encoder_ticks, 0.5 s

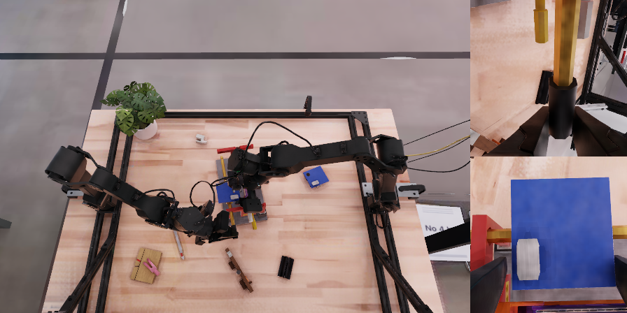R joints -3 111 84 -33 -6 -11, 11 16 121, -8 49 -87, 99 16 0, 69. L joints -18 100 41 28 -10 -104, -121 26 109, -11 -87 -49, 9 -50 86, 15. Camera -303 8 1029, 43 1 -90, 1 -100 -1
2013,3309,2999,1667,1975,1925,69,1843,3181,2513,2370,1936,862,15

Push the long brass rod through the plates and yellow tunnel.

2014,3309,2999,1667,1974,1925,68,1864,3169,2496,2378,1962,878,0
